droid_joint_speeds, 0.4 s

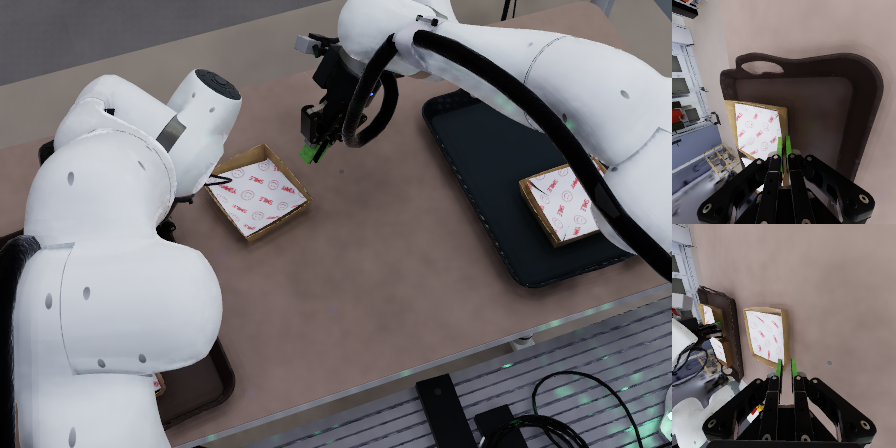R joints -113 -35 136 -94 66 113 -16, 550 55 75, -16 55 -82, 21 -79 -57, 17. L joints 9 10 -27 -126 38 111 -46, 486 392 45, -10 58 -81, 11 -80 -58, 7. Camera -222 307 1134, 50 -19 -84, -34 -94 1

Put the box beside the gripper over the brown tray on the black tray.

[-0.14, -0.11, 0.08, 0.15, 0.15, -0.09, -0.07, 0.80, -0.01, 0.05, 0.01, -0.01, 0.04, 0.04, -0.04, 0.92]
